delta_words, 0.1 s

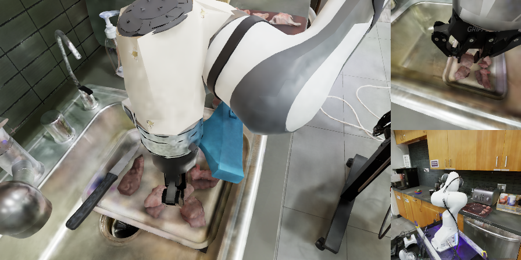R -58 439 207, -5 100 -4, 11 4 99, 43. Camera 422, -5 78 63, 100 7 0

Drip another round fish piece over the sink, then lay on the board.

R right 12 up 45 away 49 tipright 3 close 40
